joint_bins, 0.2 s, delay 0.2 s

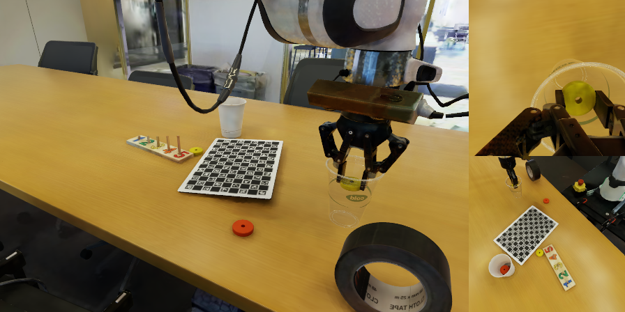R joints -26 24 -13 -110 7 135 -28, 496 -385 87, 0 0 -100, 25 97 0, 37. Camera -9 -370 352, 83 35 -43, 39 -92 1

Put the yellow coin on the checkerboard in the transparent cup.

128 128 128 128 128 128 128 15
